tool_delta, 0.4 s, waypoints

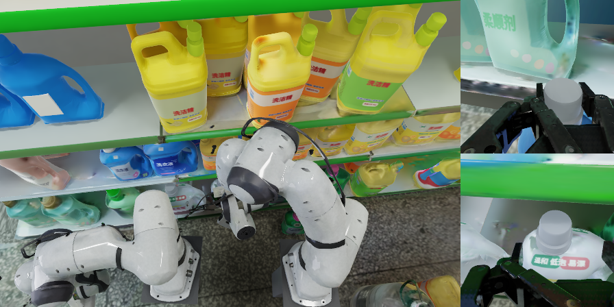R -7 1208 502, -21 62 76, 97 2 25, 88. L -694 1433 296, -34 33 88, 94 0 35, 43. Camera 1138, 1 87 49, 100 -1 0

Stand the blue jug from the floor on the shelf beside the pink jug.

R500500500500500500499 L654502449497502499460
